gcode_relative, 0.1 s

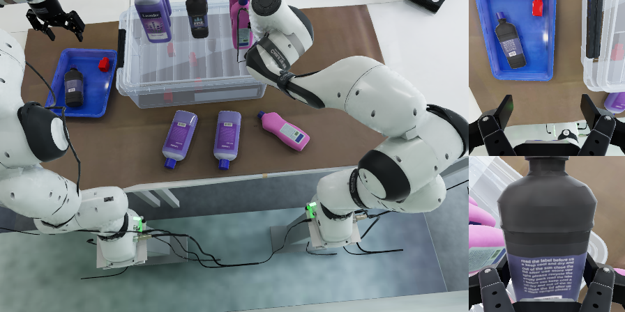R 501 -190 282, 41 -14 -90, -73 -64 -23, 72. L 543 460 332, -5 4 -100, -12 -99 -3, 87. Camera -195 -29 1110, 35 -2 -94, -9 -100 -1

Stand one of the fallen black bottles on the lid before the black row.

T1 G91 G1 X-2.1 Y13.8 Z3.8 A-2.2 B-2.9 C2.2 S31.0
